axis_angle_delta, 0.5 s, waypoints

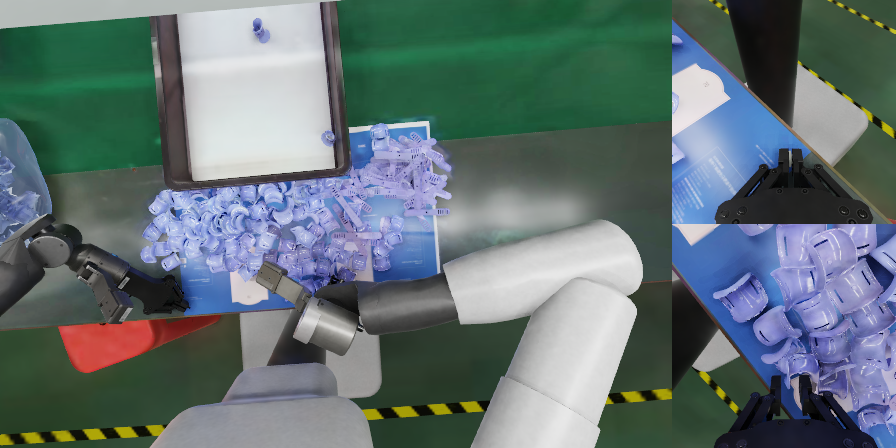R 165 -84 40, 0 1 -100, 88 -48 0, 17. L 153 232 12, -59 -63 -49, -72 69 -1, 3. Camera 305 -104 774, 0 -1 -100, -8 -100 1

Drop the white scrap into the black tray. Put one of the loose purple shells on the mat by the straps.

right position: -0.2 0.0 -1.0; rotation: -0.72 -0.09 0.69 0.3; gripper: 0.0
left position: 1.5 0.1 2.7; rotation: 0.93 0.05 -0.36 0.5; gripper: 0.3
